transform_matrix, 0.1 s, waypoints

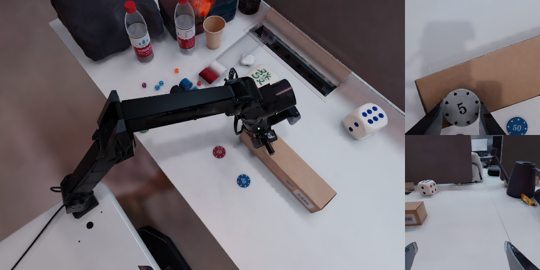R 247 -299 152, 100 3 -5, 3 -100 -3, 88. L 496 136 91, 32 -10 -94, -32 -95 0, 37. Camera 198 6 747, 24 31 -92, 79 -61 0
right matrix: 0.053 0.026 0.998 0.247 -0.032 -0.999 0.028 -0.299 0.998 -0.033 -0.052 0.152; gripper: 0.088
left matrix: 0.893 -0.316 0.321 0.496 -0.298 -0.949 -0.104 0.136 0.338 -0.003 -0.941 0.091; gripper: 0.037

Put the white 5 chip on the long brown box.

left matrix: 0.894 -0.293 0.339 0.503 -0.274 -0.956 -0.103 0.149 0.354 -0.001 -0.935 0.086; gripper: 0.000
